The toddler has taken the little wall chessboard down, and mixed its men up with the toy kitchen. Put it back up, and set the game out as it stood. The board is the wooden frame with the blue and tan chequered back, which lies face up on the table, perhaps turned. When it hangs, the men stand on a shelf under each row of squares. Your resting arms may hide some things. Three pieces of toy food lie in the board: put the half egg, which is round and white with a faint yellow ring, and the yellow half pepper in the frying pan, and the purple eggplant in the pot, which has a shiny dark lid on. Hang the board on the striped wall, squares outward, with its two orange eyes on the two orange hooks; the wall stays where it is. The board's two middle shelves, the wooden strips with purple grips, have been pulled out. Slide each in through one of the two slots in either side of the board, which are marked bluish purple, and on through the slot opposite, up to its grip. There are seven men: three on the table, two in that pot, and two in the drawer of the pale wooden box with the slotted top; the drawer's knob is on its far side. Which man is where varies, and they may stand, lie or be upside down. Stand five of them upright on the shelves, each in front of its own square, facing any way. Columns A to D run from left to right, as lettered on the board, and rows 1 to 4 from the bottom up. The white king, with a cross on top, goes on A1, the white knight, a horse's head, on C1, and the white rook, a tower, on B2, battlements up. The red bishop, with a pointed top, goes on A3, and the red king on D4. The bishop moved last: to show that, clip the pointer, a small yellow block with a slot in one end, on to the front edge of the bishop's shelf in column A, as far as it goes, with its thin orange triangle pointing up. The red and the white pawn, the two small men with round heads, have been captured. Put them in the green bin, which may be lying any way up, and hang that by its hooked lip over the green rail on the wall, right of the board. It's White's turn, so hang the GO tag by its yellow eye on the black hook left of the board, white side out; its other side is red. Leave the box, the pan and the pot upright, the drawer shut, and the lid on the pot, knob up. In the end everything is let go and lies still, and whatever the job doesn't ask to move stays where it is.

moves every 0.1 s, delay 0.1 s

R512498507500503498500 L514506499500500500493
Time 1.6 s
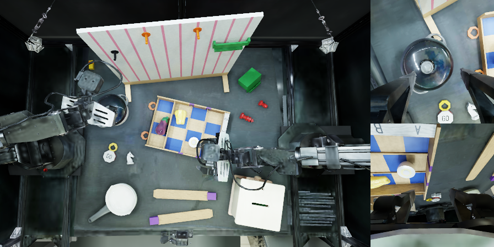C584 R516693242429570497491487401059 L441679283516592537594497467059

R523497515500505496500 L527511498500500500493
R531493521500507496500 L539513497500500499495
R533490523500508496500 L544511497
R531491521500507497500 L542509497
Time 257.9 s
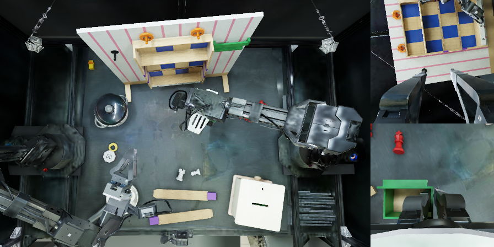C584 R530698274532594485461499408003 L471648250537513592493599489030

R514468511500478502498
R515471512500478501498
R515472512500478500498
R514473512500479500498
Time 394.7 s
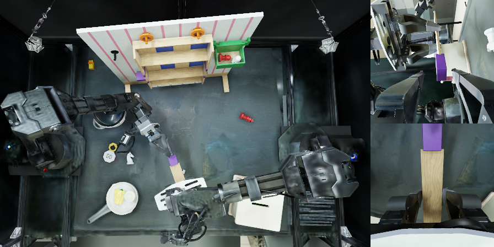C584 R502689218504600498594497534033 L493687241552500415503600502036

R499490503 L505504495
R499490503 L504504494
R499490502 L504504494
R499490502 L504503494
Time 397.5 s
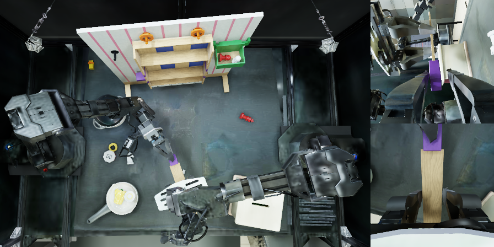C584 R502686218503600497594498534034 L495687238552499415503600501013

L500503500500500501488
L500503500500500501488
L500503500500500501488
L500503500
L500503500
L500503500
L499503500
L499502500
L499503500
L499503500
L499503500
L499503500
L499503500
L499503500
L500502501
L500502501
L500502501
L500502501
hold
R499500500500500500519
R499500500500500500519
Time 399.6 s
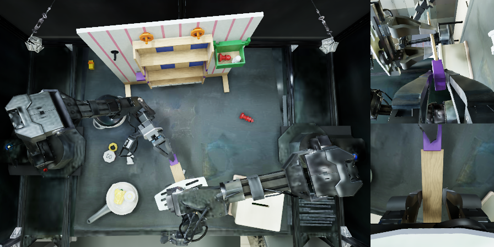C584 R502686219503600497594498534035 L496687238552499415503600501013

R500501500500500500517
R501502499 L499496500
R501502499 L500496500
R502503500 L500496500
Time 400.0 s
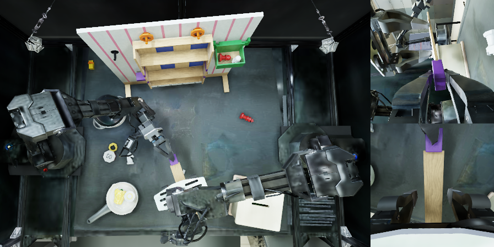C584 R501685219501600498594500534052 L495688238552500415502600502013

R502503500 L500496500
R502503500 L500496500
R502503499 L500496500
R502503500 L500496500
R502503500 L500496500
R502503500 L500496500
R502503500 L500496501
R502503499 L500496500
R502503499 L500496501
R502503500 L500496500
R502503500 L500497500
R502503500 L500497500
R502503500 L500497500
R502503500 L500498500
R502503500 L500497500
R502503500 L500498500
R502503500 L500498500
R502503500
R502503500 L500498500
R502503500
R502503500 L500497500
R502490499 L500497500
R503478500
R503466500 L500498500
R503462500
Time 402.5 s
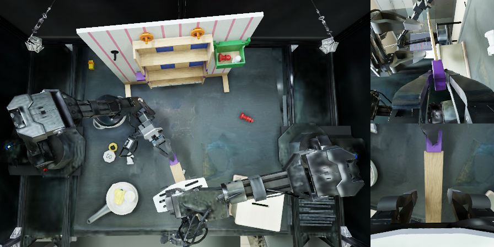C584 R501678219501600498594500534052 L495688238552500415502600502013

R511476509501505504500
R519492519503511508500 L500498500
R523505526504515511500
R524513530505516511500
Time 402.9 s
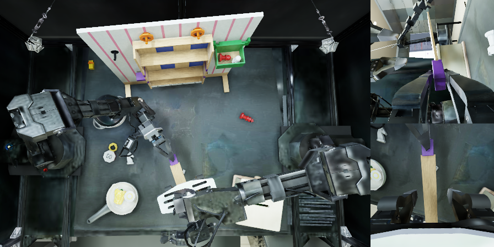C584 R505670223491600500597509525052 L495688238552500415502600501013

R523516531505516512460
R522518532505516511460
R521518531505516511462
R521520532505517511481
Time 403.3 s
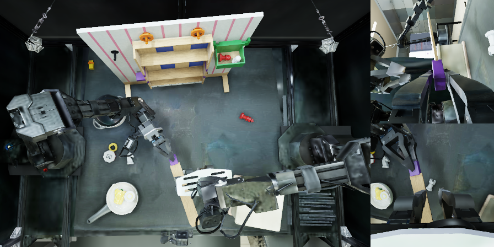C584 R512672234474596509597525506004 L496688238552500415502600502013

R520520532505516512500
R519520532506516511500
R518520532506516511500
R518520532506516510500
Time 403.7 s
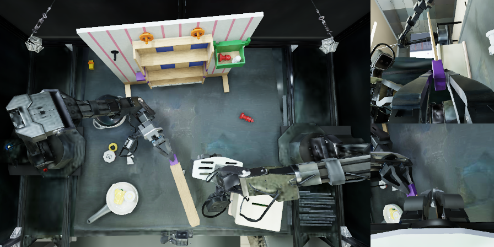C584 R518675244460589521590543488000 L496688238552500415502600502013

R517520533506515511500
R516521534506515510500
R514520532506515510500 L492492510500497500490
R514520531505514509500 L486483520500494500490
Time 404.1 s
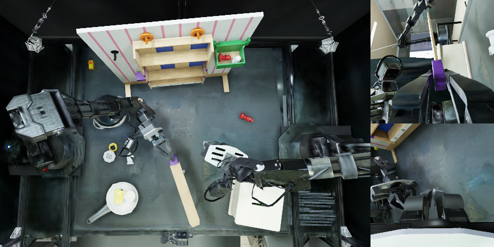C584 R522677255451580535577559474000 L495687238553500415503600502013

R511518523504510505500 L487484521500494500490
R510518520504508504500 L484484524500494500490
R509518520504509504500 L481483525499493500490
R509518522504510505500 L479481529499492500490
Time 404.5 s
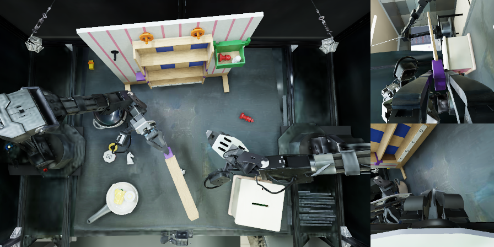C584 R524678262446572544565568468000 L490680246559499419504600502013

R508516516503507502500 L485489522500494501490
R508517517503507502500 L484489521500495501490
R508517518503508503500 L481487522500494501490
R510519522504510504500 L477483529500492500490
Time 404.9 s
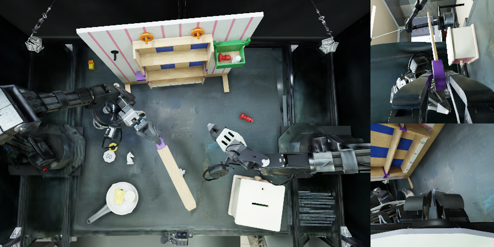C584 R525679268445566551555575463000 L484674254565499424504600502013

R508519516503507501500 L484490522500493500490
R508520516504507500500 L483491520499494501490
R508521519504508501500 L480489521499493501490
R509523523504510503500 L475485528499491500490
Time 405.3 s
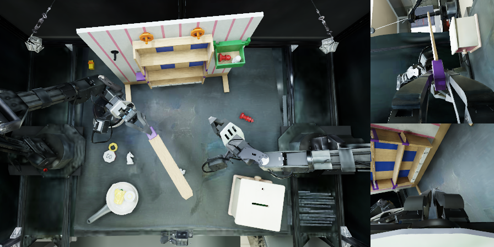C584 R526680273444559558544581461000 L478668261571499429504600503013

R508520517503507500500 L482491521499493501490
R508520519503507500500 L481492519499494501490
R508522523504509502500 L478490520499493501490
R509524528504511503500 L473487527499491501490
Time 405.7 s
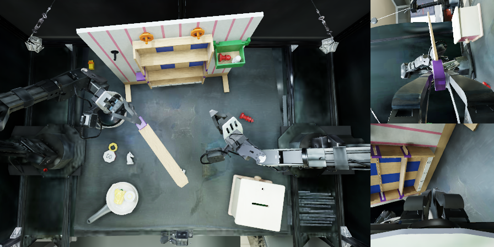C584 R527681280445552565532585459000 L471663268576499436505600503013

R508521520503508500500 L481493521500493501490
R508522525502504497500 L481493519500493501490
R507524533501502496500 L477492519499492501490
R508527542501502495500 L471489526499490501490
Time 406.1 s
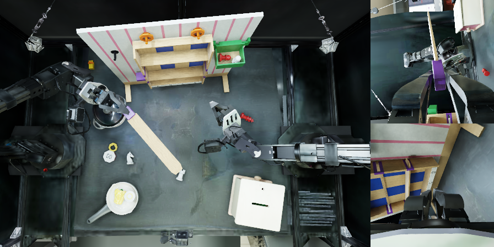C584 R527683288446548570525588459000 L463658275582499443504600505013

R509525530500502495500 L479495519498492501490
R506525528500501495500 L478495518499492501490
R503526530500500495500 L475494519498491501490
R503527539499500495500 L468491525498489501490
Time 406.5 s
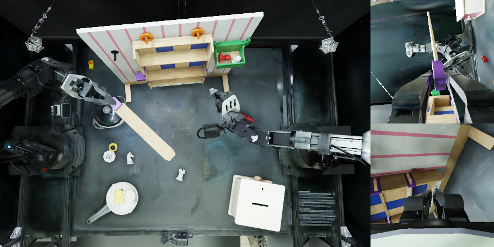C584 R528686300447547571526588460000 L454654281587499451504600505013

R503522529499501495500 L478495518498492501490
R501520523499501496500 L477497516499491501490
R498519521499500496500 L473496517499490501490
R498520526499501497500 L465494523498487501490
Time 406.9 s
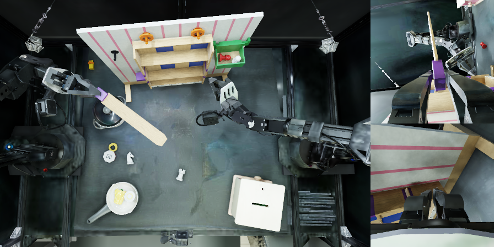C584 R527689309447547571527588461000 L445651287592500462503600507013

R501519519498502497500 L476498517498490501490
R502518509498501497500 L475500515498490501490
R502517502498500497500 L471500516498488501490
R503516500498501497500 L467499519498485501490
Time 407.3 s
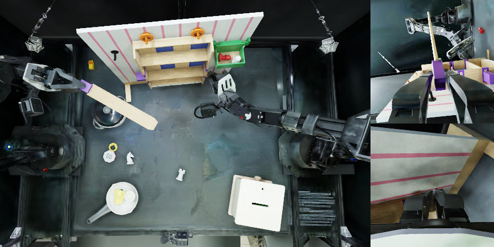C584 R526689314448547571527588461000 L436648292597501474501600507013

R504515501498501497500 L464502518498482501490
R504515501498501497500 L462506517497481501490
R504515501499501497500 L474506512497486500490
R504515501499501497500 L476510511497485501490
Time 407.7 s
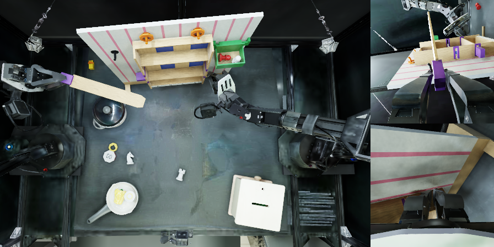C584 R526690314447547571527588461000 L424648297600502495498600507013

R504515501498501497500 L477514509497483501490
R505516501498502497500 L475520511497478502490
R505516501498502497500 L479525510498478502490
R504515501498501497500 L487519507498486501490
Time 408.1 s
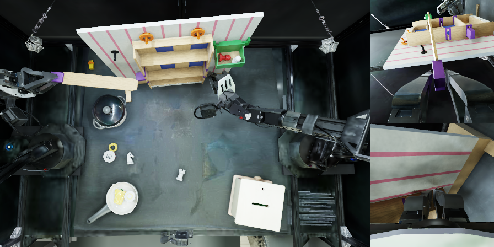C584 R526690314448547571526588461000 L417653299598505517494600506013

R504515501499501496500 L495518507498491500490
R504515501499501497500 L500519508498493499490
R504515501499501497500 L501519509498493499490
R504516501498501497500 L500516508497495499490
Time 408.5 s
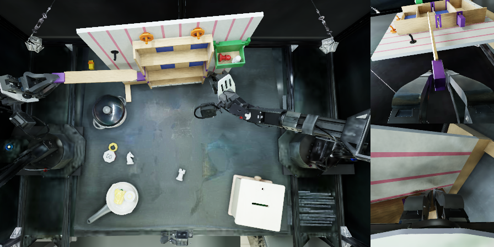C584 R526689314447547571527588461000 L417658300596506527492600505013

R504516501498502497500 L501513507497497499490
R505516501498502497500 L502512507497499499490
R505516501498501497500 L503511507
R504516500498501496500 L503510507
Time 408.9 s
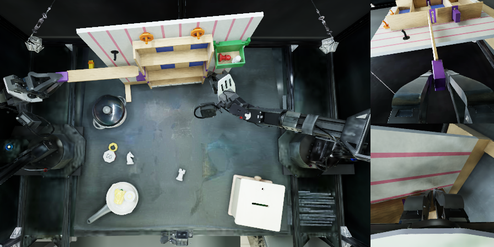C584 R526689314448547571526588461000 L417660302595507529492600505013

R504515501498501497500 L502510506
R504515501498501497500 L502510506
R504515501499501497500 L502509505
R504515501498502497500 L501507504
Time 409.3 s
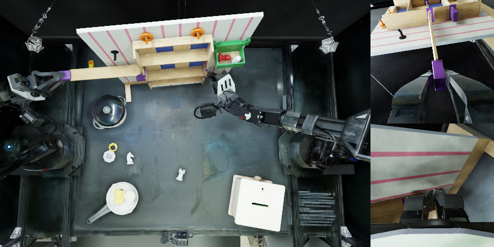C584 R526690314447547571527588461000 L418662303595507529492600505013

R505515501498502497500 L500506503
R504516501498501497500 L500505502
R504516500499501497500 L500505502
R504515501499501497500 L500505502
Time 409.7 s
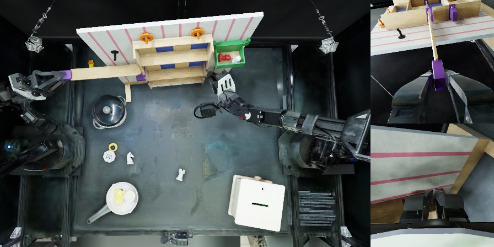C584 R526689314448547571526588461000 L418662304595507529492600505013

R505516500498501497500 L500505502
R505516500498501497500 L500505502
R504516501498501497500 L500505502
R505516500498501496500 L500505502
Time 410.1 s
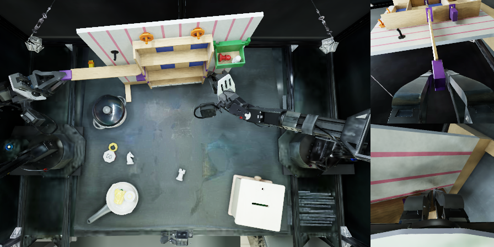C584 R526689314447547571527588461000 L418662304595507529492600505013

R505516501498501497500 L499505502
R505516501498501497500 L500505501
R505516501498501497500 L500505501
R505516501498502497500 L500505501
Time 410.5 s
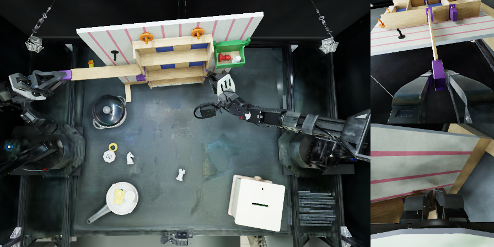C584 R525689314447547571527588461000 L418662304595507529492600505013

R506517501498502497500 L500505502
R505516501498502497500 L500505502
R504515500498501497500 L500505502
R505516500498501497500 L500505502
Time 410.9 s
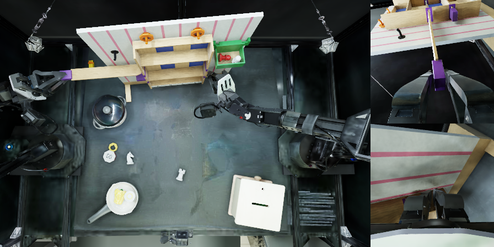C584 R525690314447547571527588461000 L418662304595506529492600505013

R502518501498501496500 L501505502496500498490
R501519501498502497500 L501506502495499497490
R500520501499501497500 L502506501494499497490
R499520501499501497500 L501506502494499498490
R498520501498501497500 L501505502496500498490
R498520501498501497500 L501504501497500498490
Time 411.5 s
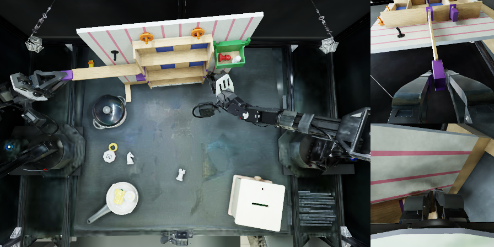C584 R524691315448547571527588461000 L419663304595506530493600501013

R500518500498501497500 L500504501497500499490
R501517499498501497500 L500505501497500499490
R502516499498501497500 L500505501497500499490
R502515498499500497500 L500505501497500499490
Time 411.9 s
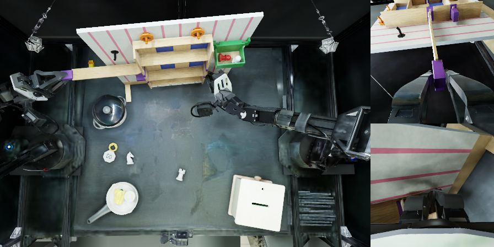C584 R524692315448548571526588460000 L419662304595506530493600501013

R502515498499500497500 L500505501497501499490
R503515498499500497500 L500505502
R503516498498501497500 L500505501497500499490
R503516498498501497500 L500505501497500499490
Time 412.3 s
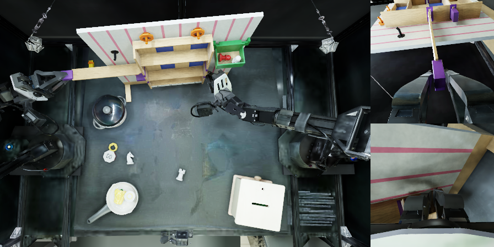C584 R523692315448547571527588461000 L419662304595506530493600501013

R504517498498501497500 L500505501497500499490
R503516498498500497500 L499505502497500499490
R503516497498500497500 L499505502497500498490
R503516498498501497500 L500505501497500499490
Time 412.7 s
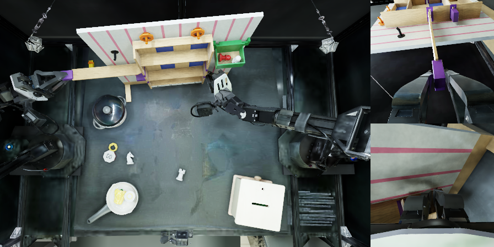C584 R523692315448547571527588461000 L419662304595506530493600501013

R503516498498501497500 L500505501497500499490
R503516498498501497500 L499507502496500498490
R503515498499500497500 L499508502496500498490
R502515498499500497500 L499508502496500498490
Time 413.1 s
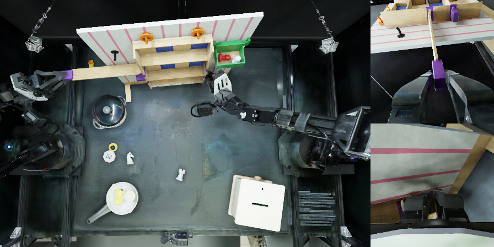C584 R524692315448548571526588460000 L419663304595506530494600500013

R503516498499500497500 L499506502497500499490
R503516498498501497500 L499505502
R503517498498501497500 L499505502
R503517498498500497500 L499506501
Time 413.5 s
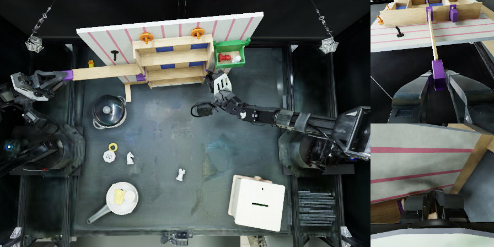C584 R524692315448547571526588461000 L419663304595506530494600500013

R503516498498500497500 L499506501497500499490
R503516498498501497500 L499505501
R503516497498501497500 L500504501
R503516498499501497500 L500503501
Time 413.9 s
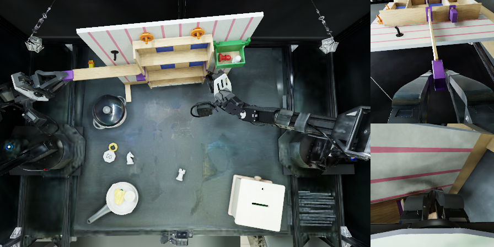C584 R524692315448547571526588460000 L419664304595506530494600499013

R503515498499500497500 L500503501
R503515498498500497500 L499503501
R503516497498500497500 L499503501
R504516498498501497500 L500503501
